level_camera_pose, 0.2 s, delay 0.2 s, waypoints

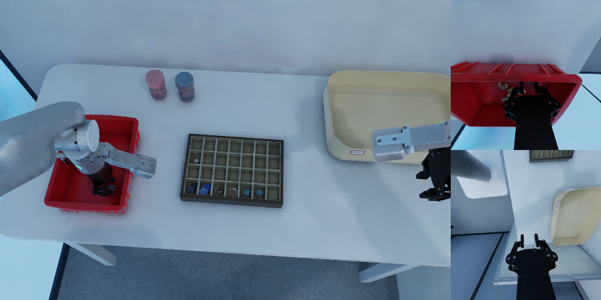R 353 593 231, 0 100 0, 7 0 100, 29. L -285 833 320, -2 100 0, -1 0 -100, 26. Camera 862, 0 89 45, 100 0 0
R588648308500600500507500600029 L429708330498600500499500400026

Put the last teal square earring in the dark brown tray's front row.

R588648308500600500508500600030 L429712329500600500500500400021
